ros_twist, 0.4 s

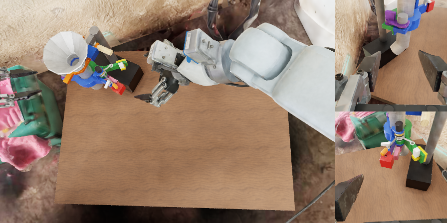R 407 -56 304, 13 80 -59, 99 -17 -2, 101. L 406 208 279, 31 -87 -38, -94 -34 -1, 49. Camera 147 -199 967, 26 11 -96, 3 -99 -11

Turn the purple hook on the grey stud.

right_twist: {linear: {x: 0.000, y: 0.000, z: 0.000}, angular: {x: 0.00, y: 0.00, z: 0.00}}
right_gripper: {position: 0.101}
left_twist: {linear: {x: 0.000, y: -0.001, z: -0.001}, angular: {x: 0.00, y: 0.00, z: 0.00}}
left_gripper: {position: 0.050}
